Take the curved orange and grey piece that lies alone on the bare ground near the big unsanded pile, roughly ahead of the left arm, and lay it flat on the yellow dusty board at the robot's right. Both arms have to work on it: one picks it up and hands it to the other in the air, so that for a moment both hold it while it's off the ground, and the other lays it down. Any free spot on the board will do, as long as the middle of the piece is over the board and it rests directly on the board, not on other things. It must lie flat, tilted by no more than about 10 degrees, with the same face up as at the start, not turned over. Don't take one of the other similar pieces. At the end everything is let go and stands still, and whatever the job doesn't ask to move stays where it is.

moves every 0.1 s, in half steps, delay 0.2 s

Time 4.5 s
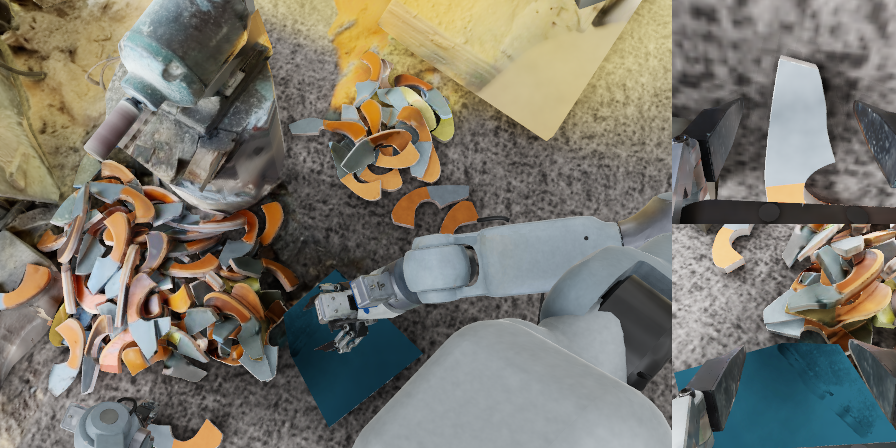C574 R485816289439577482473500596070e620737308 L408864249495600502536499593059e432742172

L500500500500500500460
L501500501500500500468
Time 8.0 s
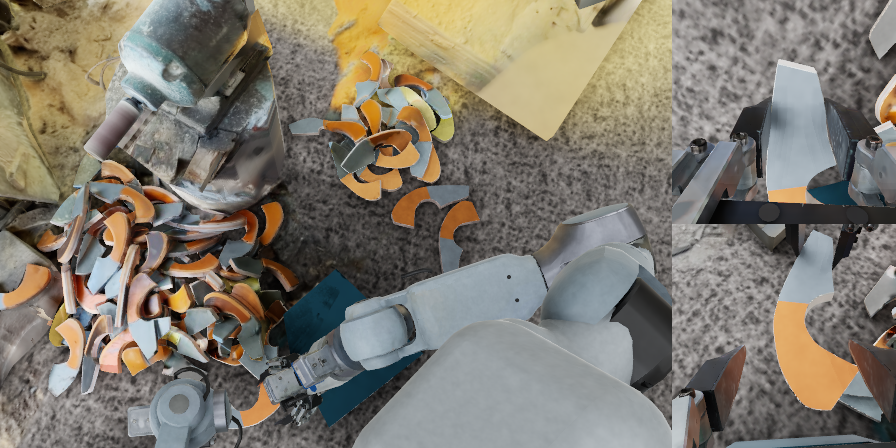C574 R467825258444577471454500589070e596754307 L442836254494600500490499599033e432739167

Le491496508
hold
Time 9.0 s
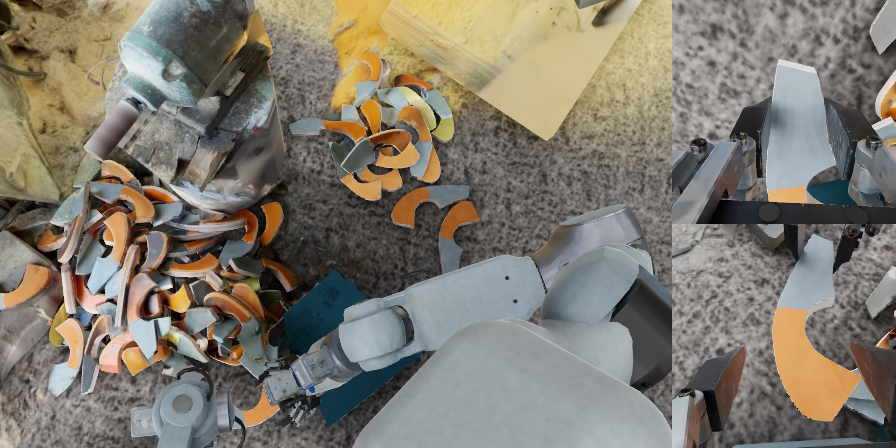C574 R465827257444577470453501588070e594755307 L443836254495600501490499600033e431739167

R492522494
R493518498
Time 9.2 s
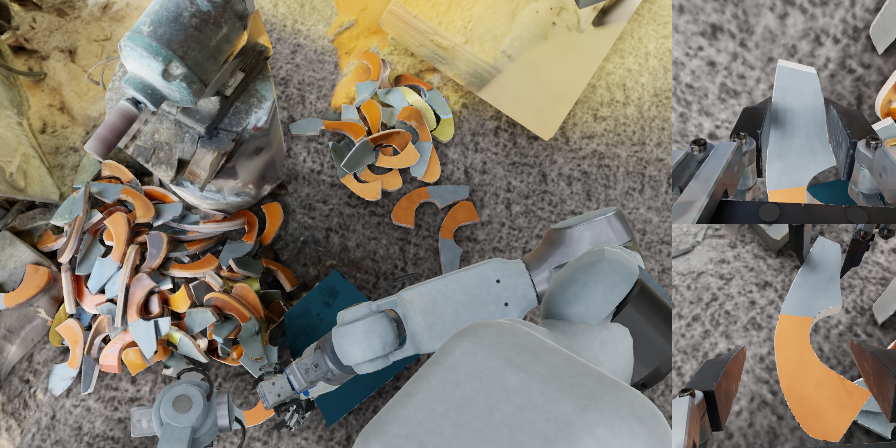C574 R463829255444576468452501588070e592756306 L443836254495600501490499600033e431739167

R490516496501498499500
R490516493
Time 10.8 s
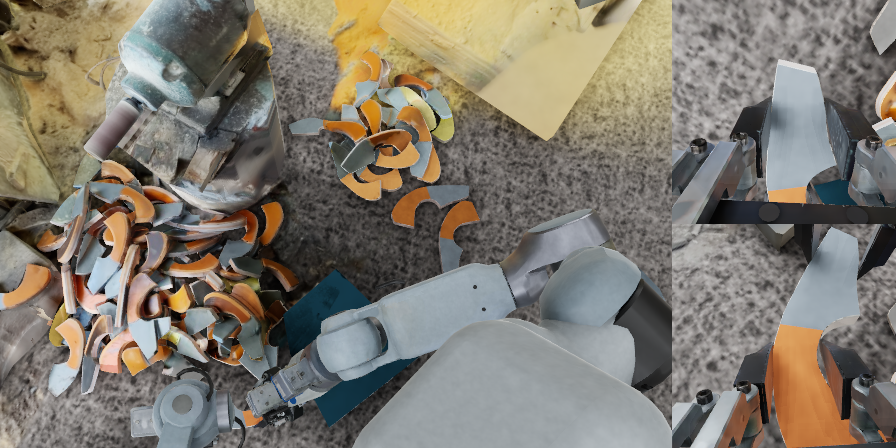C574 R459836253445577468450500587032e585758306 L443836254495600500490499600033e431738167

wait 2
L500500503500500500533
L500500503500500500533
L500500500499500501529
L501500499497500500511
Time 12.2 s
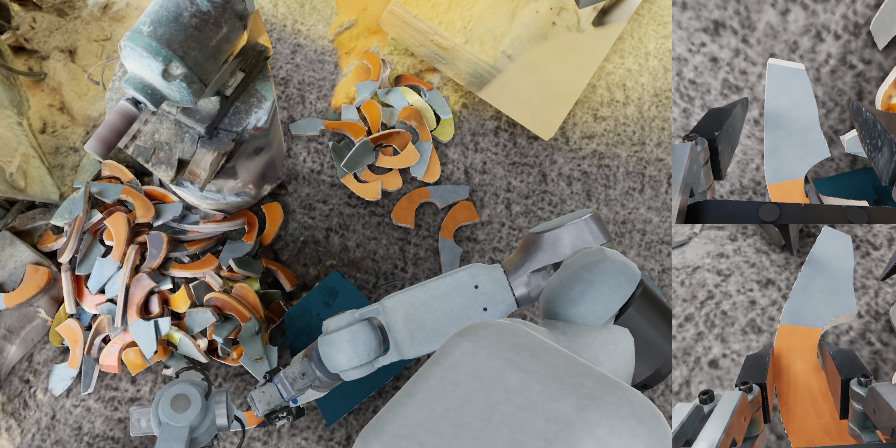C574 R461836254445577468450501586030e587757307 L442832254496600501490498600065e430736166

R527492557501504501490 L494452491514500495500e481448457
R526490556501510501490 L495460489511500497500e484448460
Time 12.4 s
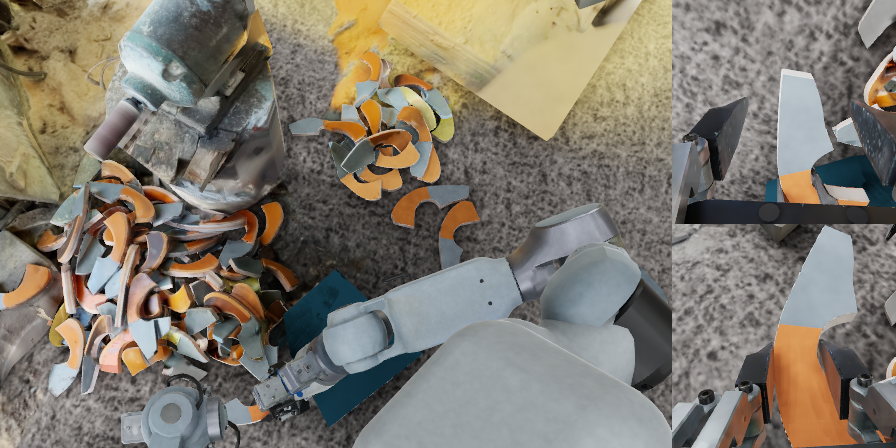C574 R464835259445577467450501586030e589755309 L442826253498600507490493599065e428732161

R532490556499516501490 L493464484511500497500
R533492560500518500490 L492468483511500495500
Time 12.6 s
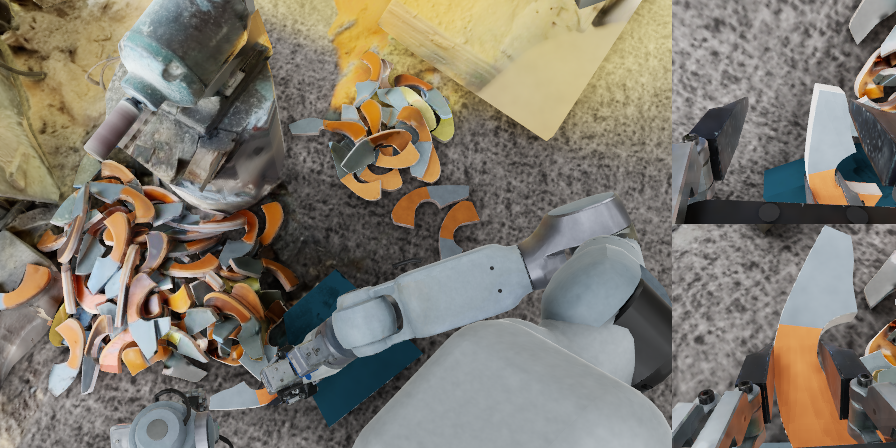C574 R466834265444577469452500588030e594752311 L442822252500599511490489599065e427727157

R533492557500518500490 L495482489506500497500
R534490559499520501490e545468509 L496494496
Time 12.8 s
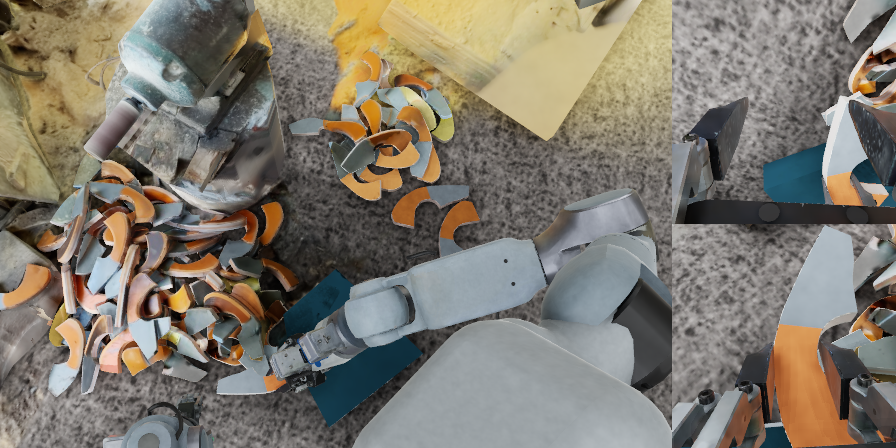C574 R470834271442577473458500591030e599750312 L441819251502599515489485598065e426722153

R536494560500520500490e544468511
R536494560500518500490
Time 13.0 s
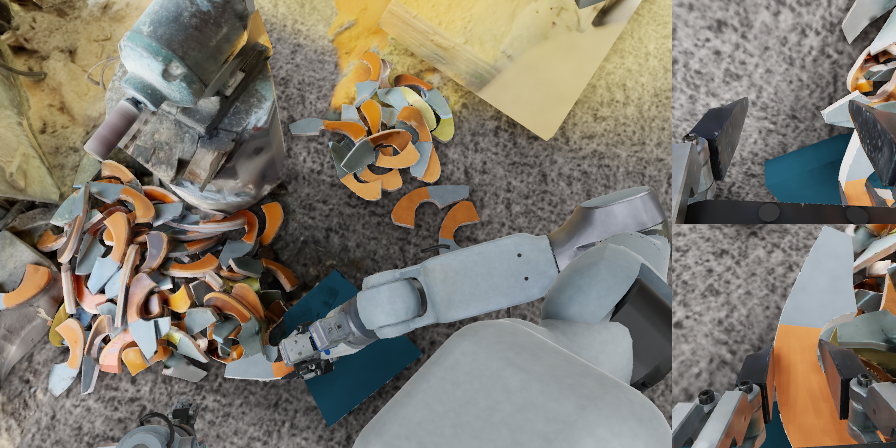C574 R473833277440577477465501594030e603747312 L441819250502599516489485598065e426721152

R534492559499520501490
R534494561500520500490
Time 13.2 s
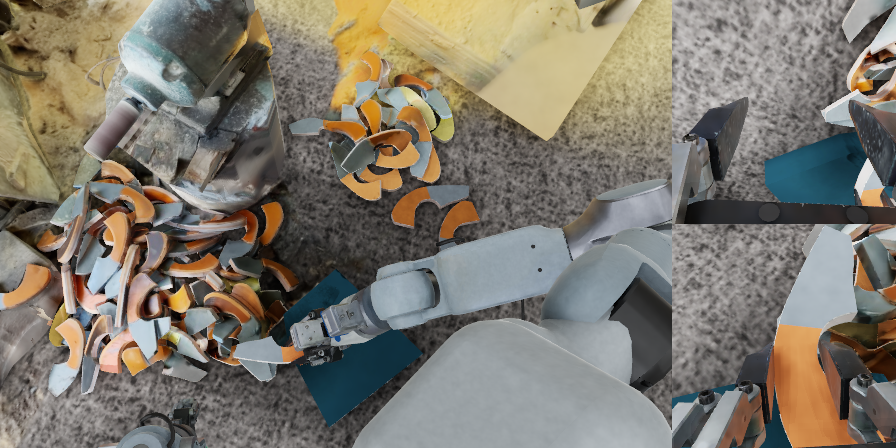C574 R477832283439577481471501596030e608744313 L441819250502599516489485598065e426721152

R534494559500520500490
R534492561501520501490
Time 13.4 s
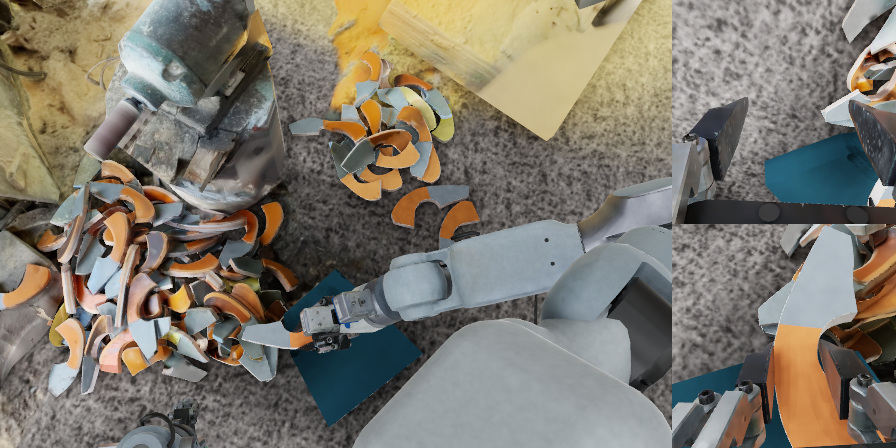C574 R481832290438577485478501598030e612741313 L441819250502599516489485598065e426721151

R537494559500520500490
R537496559500520500490
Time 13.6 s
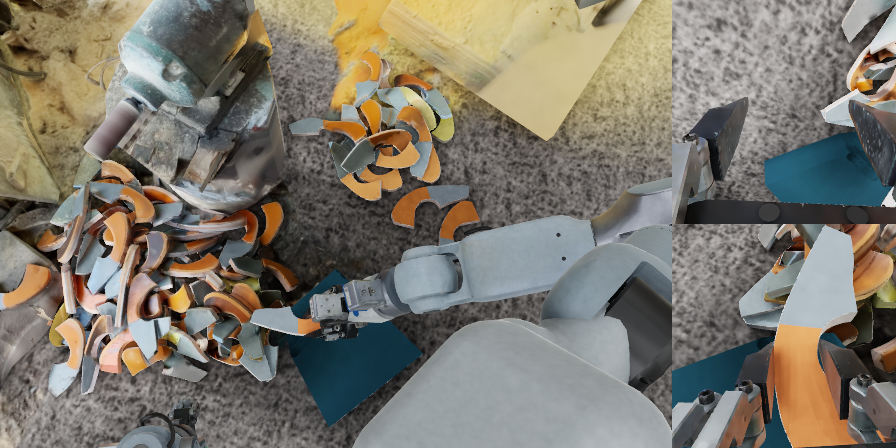C574 R484831296437577490485500599030e615738313 L441818250502599516489485598065e426721151

R537496561500520500490
R537496559500520500490e525466509
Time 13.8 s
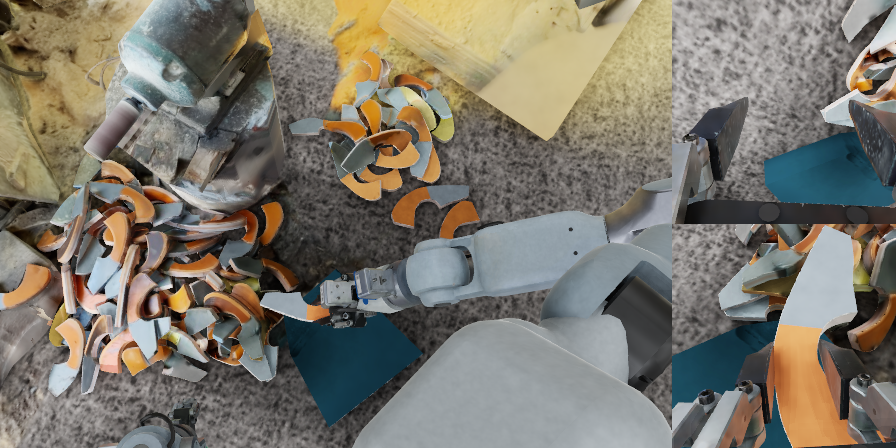C574 R488831302436577495493501600030e619735313 L441818250502599516489484598065e426721151

R536494560501520501490e522466509
R539496560501520499490
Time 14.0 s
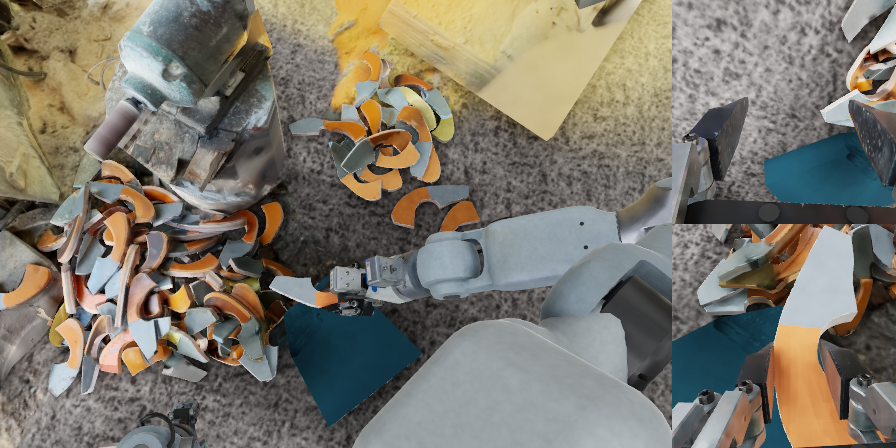C574 R492830308436577499500501600030e621731313 L441818250502599516489484598065e426721151

R540496559501518499490
R537494559500518500490
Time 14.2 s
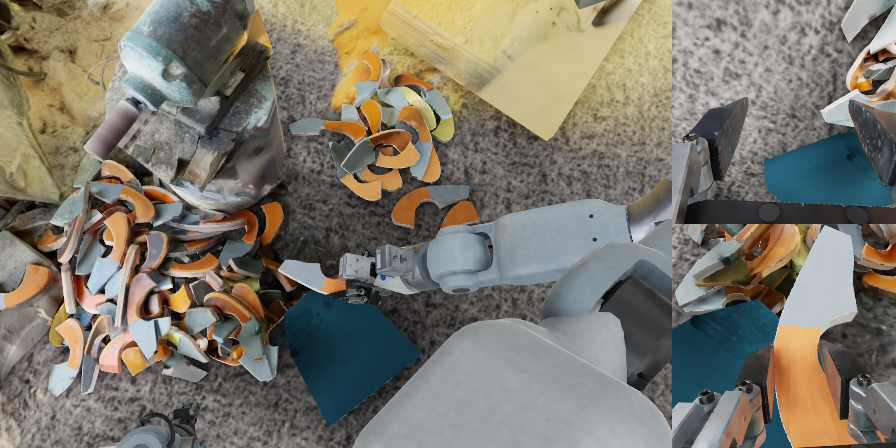C574 R496830314437577504507501600030e624728314 L441818250502599516489484598065e426721151

R540496562500520500490
R537498561501520501490
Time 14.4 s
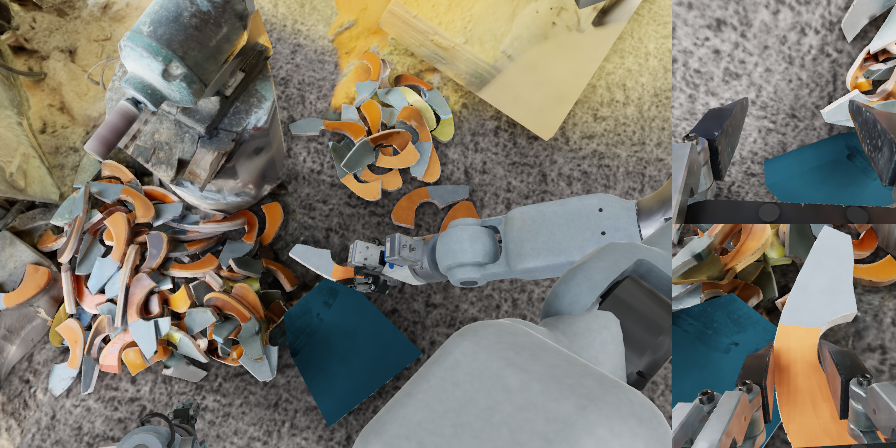C574 R500829320437577508514501599030e626725314 L441818250502599516489484598065e426721151

R540500562500520500490
R544500563501522499490
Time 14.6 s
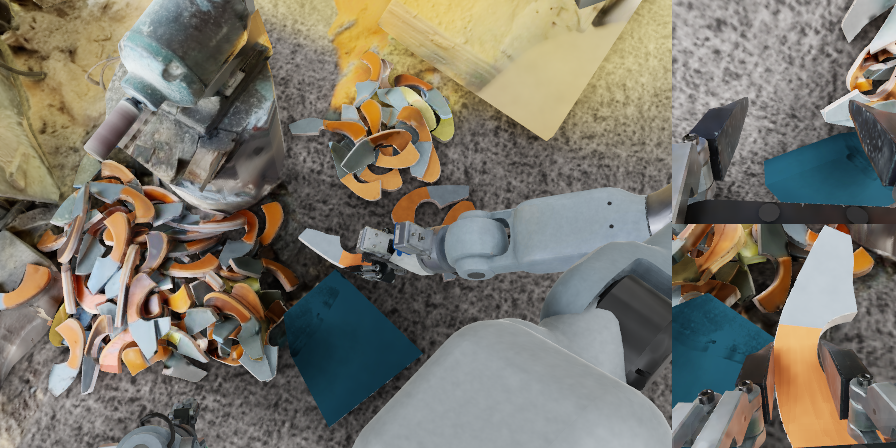C574 R503828326437577513521501598030e627722314 L441818250502599516489484598065e426721151

R543500564501520499490
R541500560500520500490
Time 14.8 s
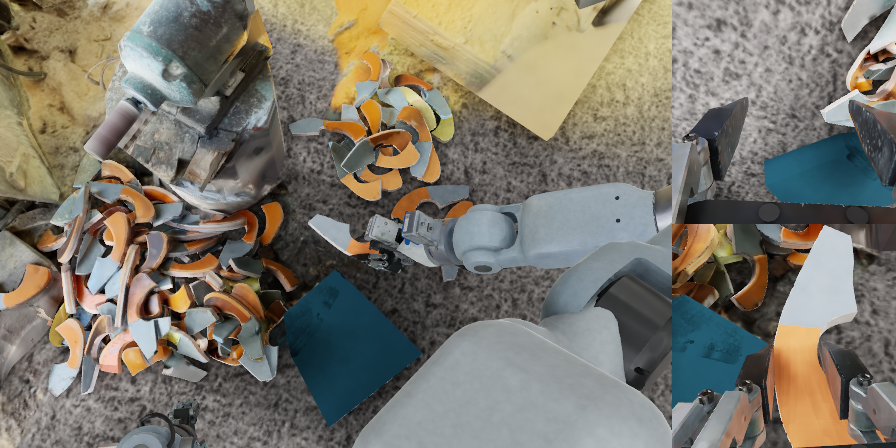C574 R507828332438577518528501596030e629720315 L441818250502599516489484598065e426721151

R544500566501520499490
R543500562501520499490
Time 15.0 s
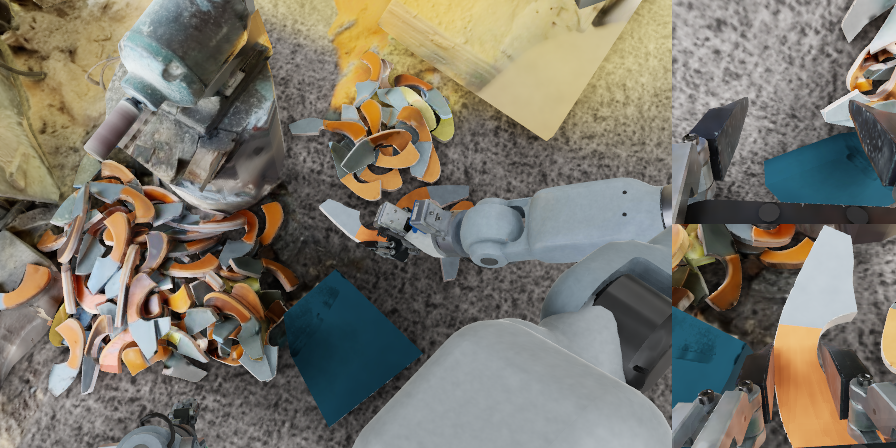C574 R511828338440577522535501594030e630717315 L441818250502599516489484598065e426721151

R544500563501520499490e513488490
R546500564501520499490e512488489
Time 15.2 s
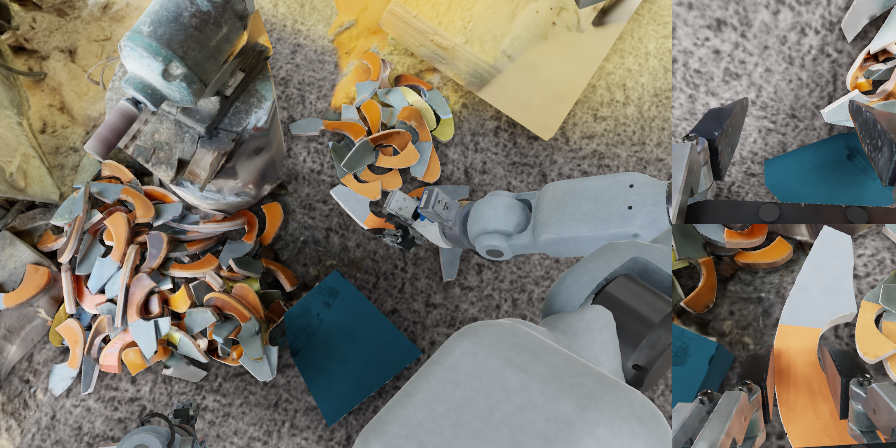C574 R515828344442577526542501591030e631716315 L441818250502599516489484598065e426721151

R544502563500520500490
R544500563500520500490
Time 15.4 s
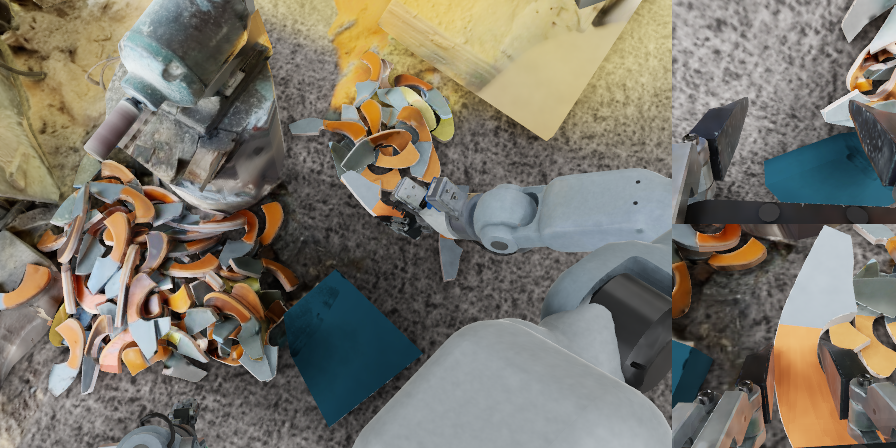C574 R520828350444577530548501588030e632714314 L441818250502599516489484598065e426721151

R547500566501522499490
R544500563503520500490
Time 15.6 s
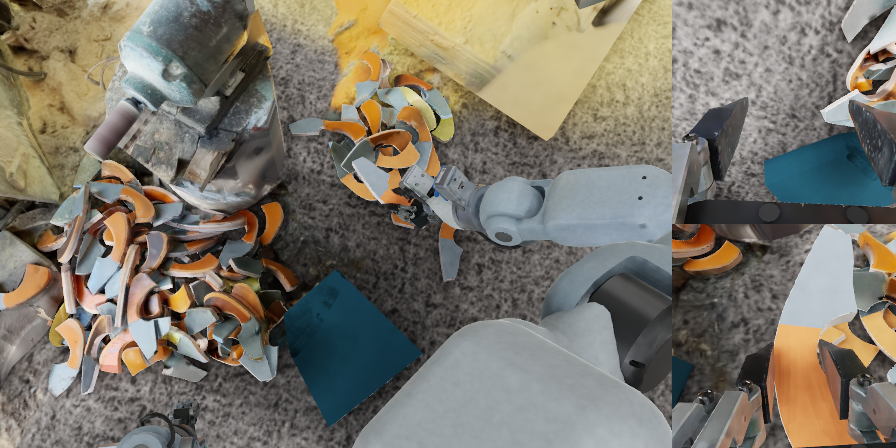C574 R524828355446577533554502584030e633713314 L441818250502599516489484598065e426721151

R544502560503520500490
R548502565501522499490
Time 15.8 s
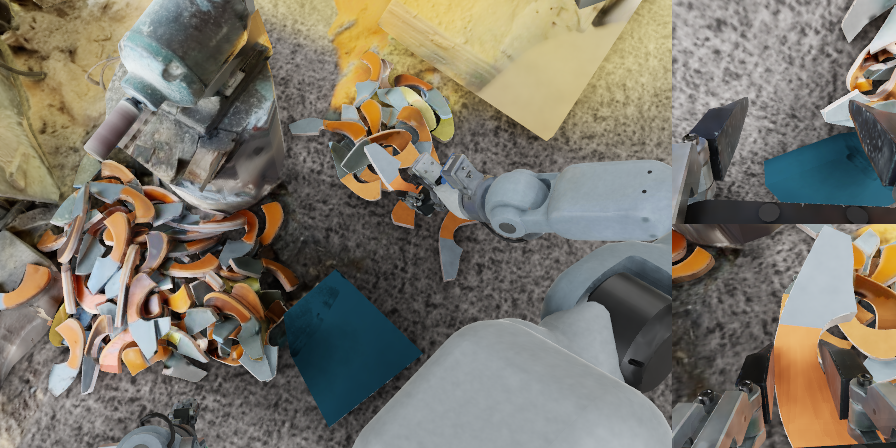C574 R528828361448577538560501580030e634712314 L441818250502599516489484598065e426721151

R544502563501520499490
R546500564501520499490
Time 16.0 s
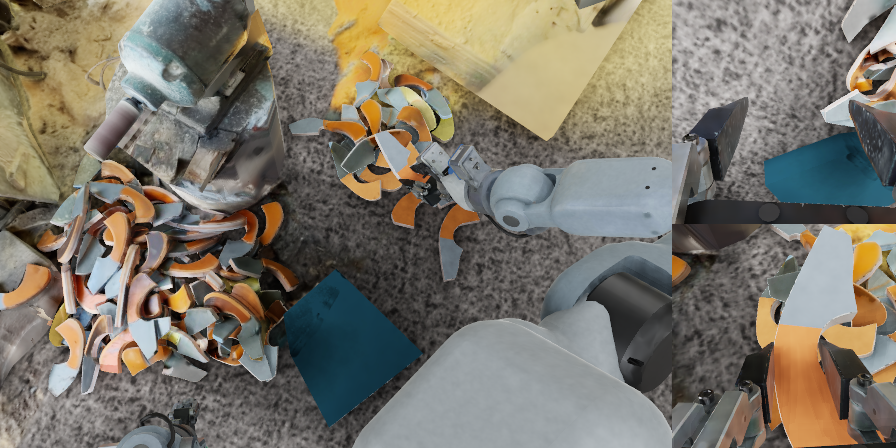C574 R532828367451577541566501575030e634711314 L441818250502599516489484598065e426721151

R548502565501522499490
R547500563501520499490
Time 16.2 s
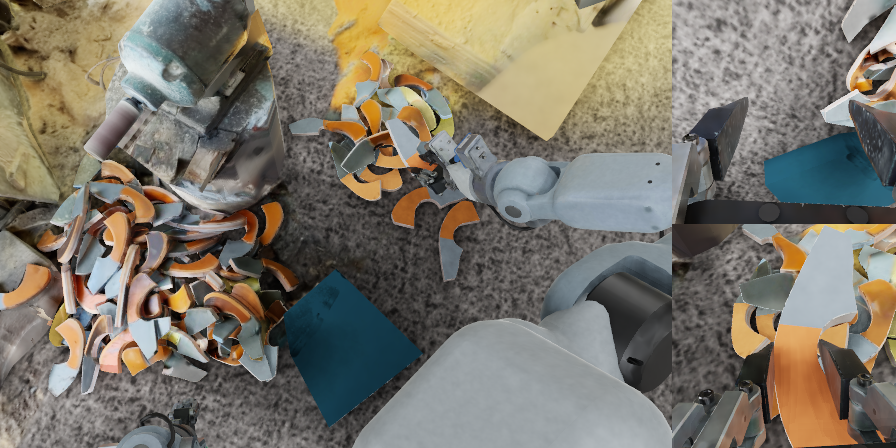C574 R536828373454577544571501571030e634711314 L441818250502599516489484598065e426721151

R546502562500520500490
R547504563501522499490e502516487
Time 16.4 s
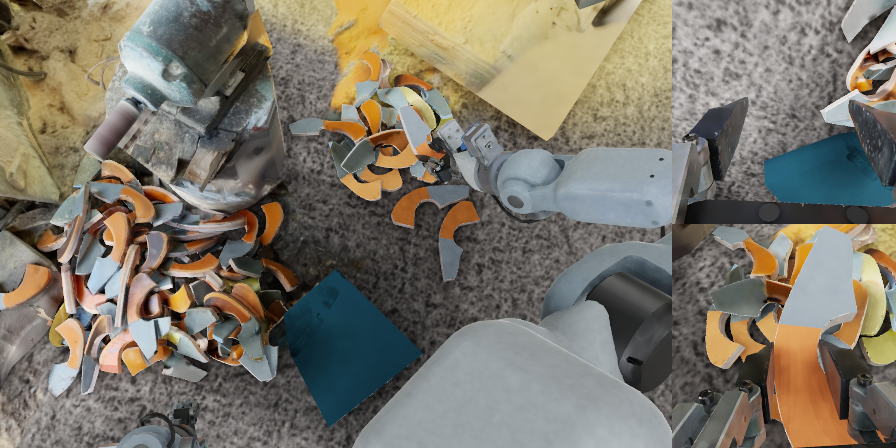C574 R541828379458577548576501565030e634711313 L441818250502599516489484598065e426721151

R546504562503520500490e502520484
R544502560501520501490
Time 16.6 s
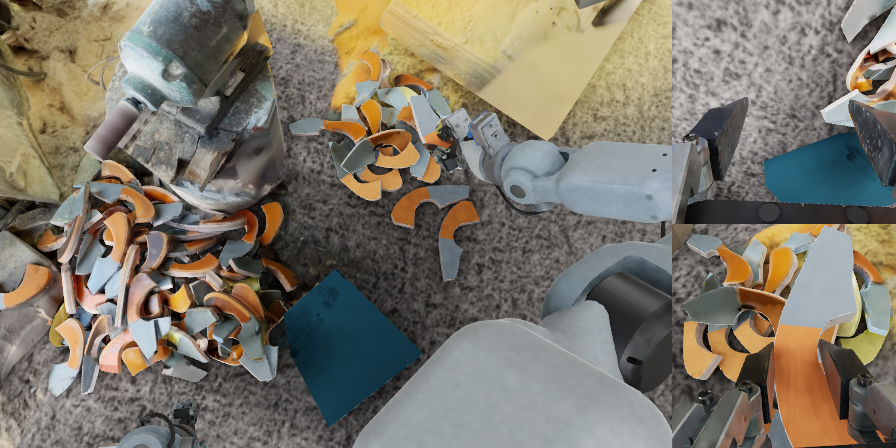C574 R545829384462577551580500560030e634712313 L441818250502599516489484598065e426721151

R548504565500522500490
R547504563501522499490
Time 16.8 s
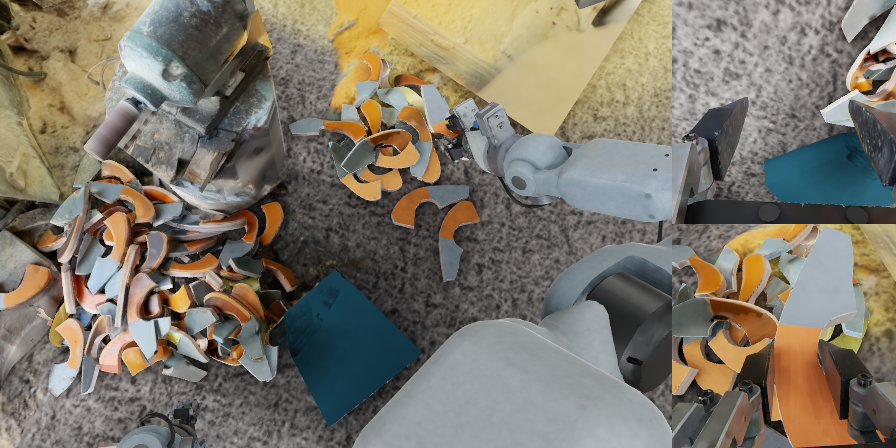C574 R549829390465577553584501554030e634714311 L441818250502599516489484598065e426721151

R547504563501522499490
R548506562500522500490
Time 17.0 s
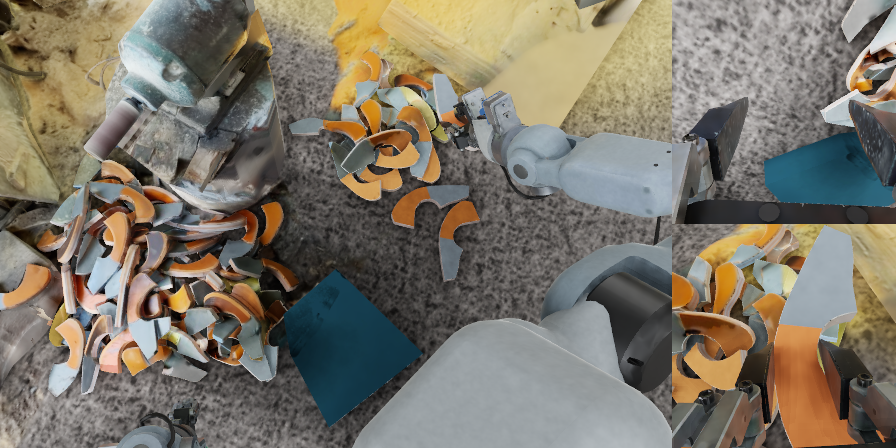C574 R554829396469577556588500548030e634715311 L441818250502599516489484598065e426721151

R547504560501520501490
R550508560503520500490
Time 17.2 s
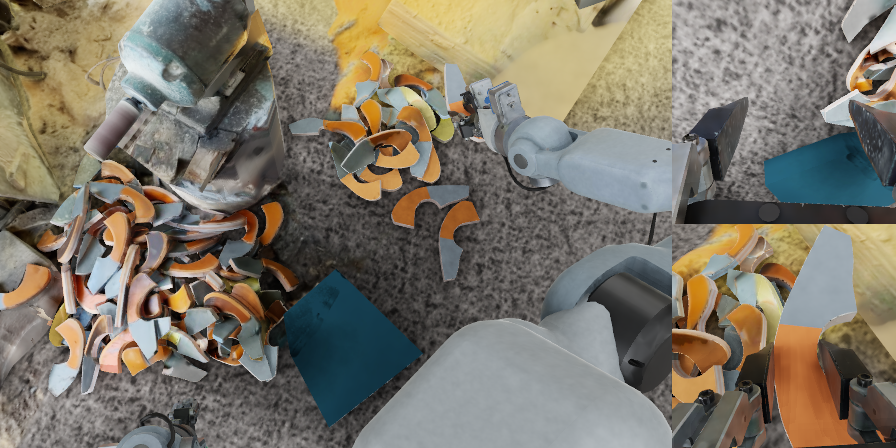C574 R558830401474577557591501541030e633717311 L441818250502599516489484598065e426721151

R551512562501522499490
R548512559500522500490
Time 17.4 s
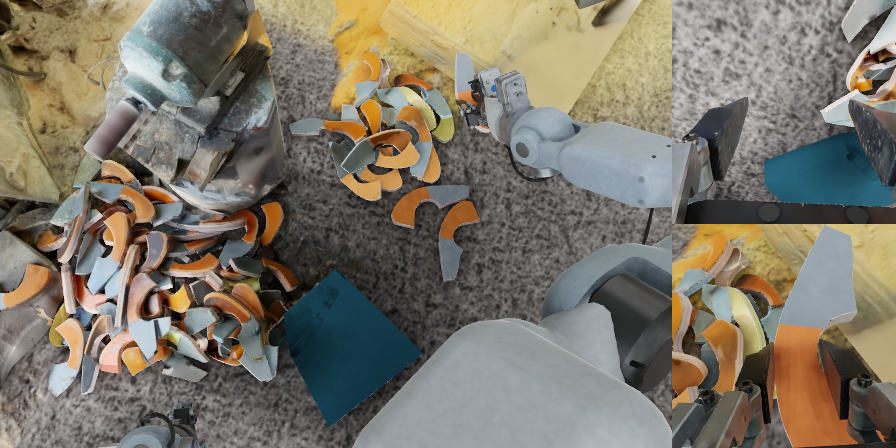C574 R563831407477577560594501535030e632719311 L441818250502599516489484598065e426721151

R547512557500522500490
R550516557500522500490
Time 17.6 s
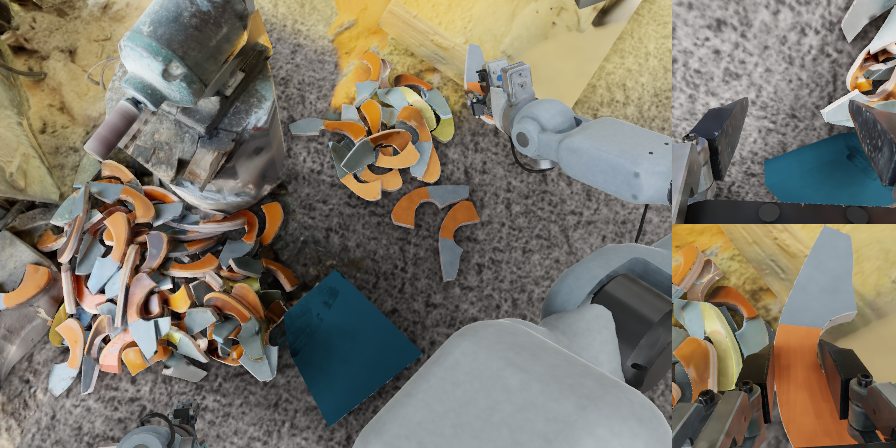C574 R567832413482577561596501528030e630722311 L441818250502599516489484598065e426721151

R546516556501520499490e472540499
R544522549501516499490e472536502
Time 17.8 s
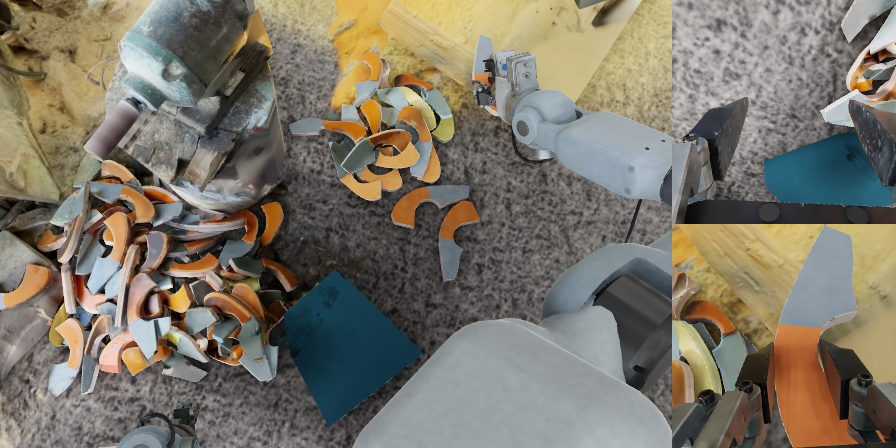C574 R572833418486577562598501521030e628725311 L441818250502599516489484598065e426721151

R540524545500512500490 Le494492503
R537522539500510500490 Le493492504
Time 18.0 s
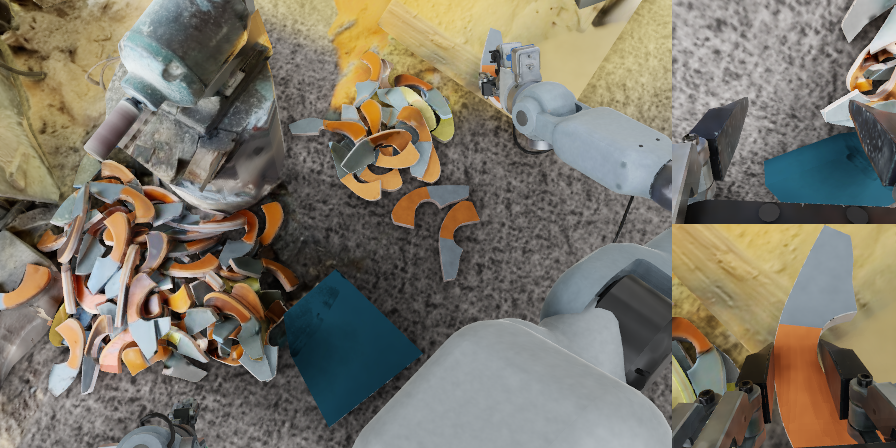C574 R575836423490577563599501515030e625728312 L441818250502599516489484598065e426720152

R528518529500508500490
R522516520
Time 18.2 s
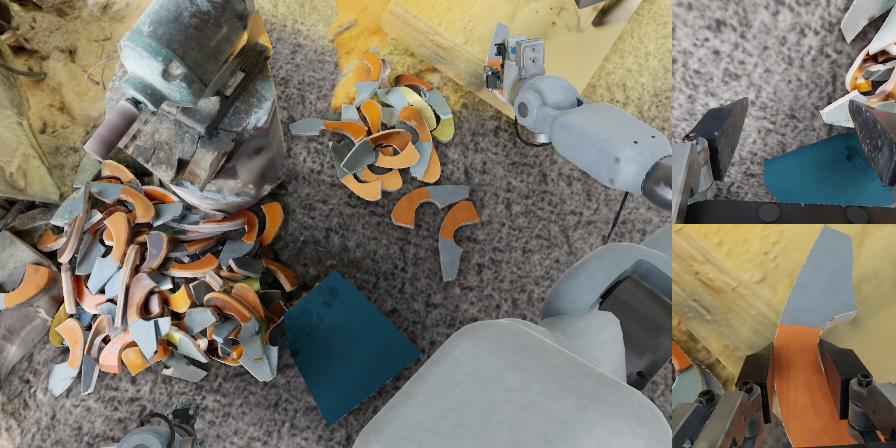C574 R579838427492577563599501512030e622731313 L440818250502599516489484598065e425720152

R518516516
R515516510
